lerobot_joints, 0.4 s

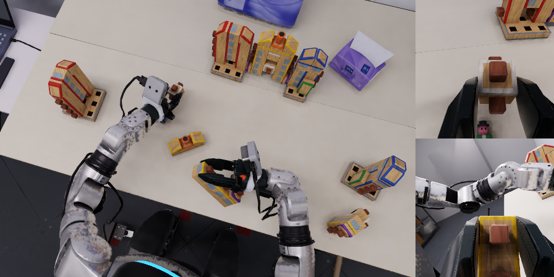R joints -46 -27 27 14 55 36 72, 254 41 183, -27 96 9, 83 28 -49, 31. L joints -32 39 -11 15 -48 34 3, 429 217 71, 88 -12 -46, -9 -99 10, 31. Camera 137 -22 857, 26 12 -96, 43 -90 0
{"right_j1.pos": -45.6, "right_j2.pos": -27.2, "right_j3.pos": 26.8, "right_j4.pos": 13.9, "right_j5.pos": 55.5, "right_j6.pos": 36.3, "right_j7.pos": 72.1, "right_grip.pos": 38, "left_j1.pos": -31.8, "left_j2.pos": 38.9, "left_j3.pos": -10.6, "left_j4.pos": 14.7, "left_j5.pos": -48.5, "left_j6.pos": 33.6, "left_j7.pos": 3.4, "left_grip.pos": 37}

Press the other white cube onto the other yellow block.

{"right_j1.pos": -45.6, "right_j2.pos": -27.2, "right_j3.pos": 26.8, "right_j4.pos": 13.9, "right_j5.pos": 55.5, "right_j6.pos": 36.3, "right_j7.pos": 72.1, "right_grip.pos": 0, "left_j1.pos": -20.2, "left_j2.pos": 44.7, "left_j3.pos": -4.1, "left_j4.pos": 0.0, "left_j5.pos": -56.5, "left_j6.pos": 34.1, "left_j7.pos": -5.1, "left_grip.pos": 0}
